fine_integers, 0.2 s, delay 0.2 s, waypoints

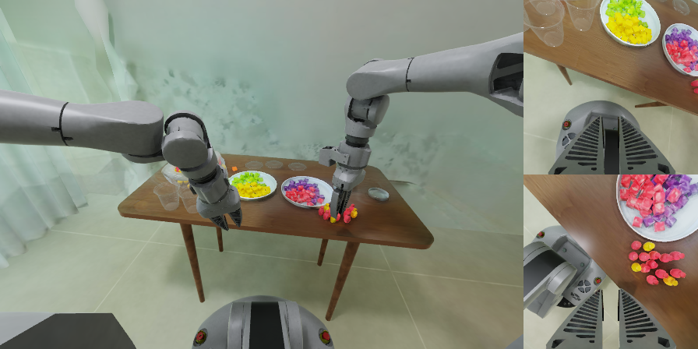R 289 -232 108, 0 0 -100, 64 -76 0, 26. L 222 102 115, 35 -15 -93, 17 -96 22, 26. Base. Camera -241 26 555, 86 -2 -50, -1 -100 2
28890,-23232,10790,29503,10776,53,2618,22161,10216,11488,28953,3005,5015,2560,0,0,0

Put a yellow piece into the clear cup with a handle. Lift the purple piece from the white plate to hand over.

28853,-23309,10795,29562,10676,26,2609,22271,10186,11416,28975,2964,5051,2643,2017,118,0
